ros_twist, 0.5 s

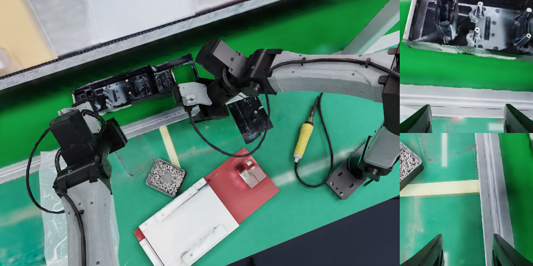R 391 -48 85, 22 62 -75, 92 -38 -4, 41. L 497 149 90, 53 -26 -80, -27 -95 13, 60. Camera 206 82 760, 19 -16 -97, -65 -76 0

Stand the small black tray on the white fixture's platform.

right_twist: {linear: {x: -0.124, y: -0.062, z: 0.036}, angular: {x: 0.00, y: 0.00, z: 0.00}}
right_gripper: {position: 0.042}
left_twist: {linear: {x: -0.138, y: -0.032, z: 0.000}, angular: {x: 0.07, y: 0.35, z: 0.51}}
left_gripper: {position: 0.077}
